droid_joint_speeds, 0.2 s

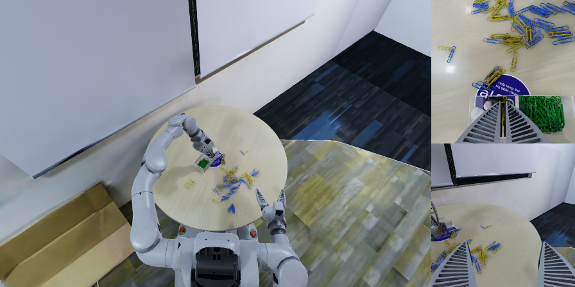R joints -142 5 8 -166 4 -23 8, 363 -256 165, 94 1 -34, 0 -100 -1, 119. L joints -21 18 120 -39 -35 -23 -65, 630 57 59, 0 -35 -94, -82 54 -21, 4. Camera -142 0 1317, 56 2 -83, 4 -100 0

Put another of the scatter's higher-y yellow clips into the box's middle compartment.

[0.00, 0.00, 0.00, 0.00, 0.00, 0.00, 0.00, 0.01, 0.01, -0.03, 0.00, 0.06, -0.01, -0.03, -0.02, 0.96]
